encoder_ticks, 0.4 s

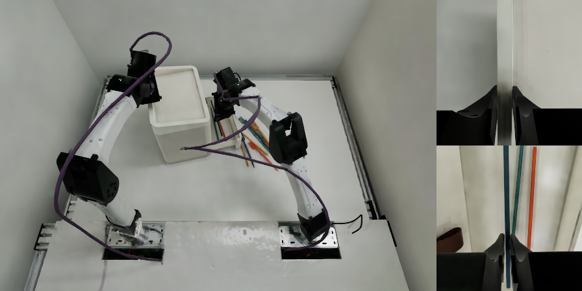R joints 31 139 126 -48 -9 21, 461 18 80, 32 37 -87, 27 -92 -29, 4. L joints -14 94 96 -50 -20 -20, 415 254 262, 69 18 -70, 25 -97 0, 15. Camera -175 12 950, 50 0 -87, 1 -100 0
2405,3624,3477,1506,1945,2284,4,1889,3114,3140,1476,1816,1820,15

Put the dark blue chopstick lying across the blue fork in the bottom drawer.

2416,3657,3431,1570,1970,2304,0,1890,3127,3148,1465,1820,1813,0
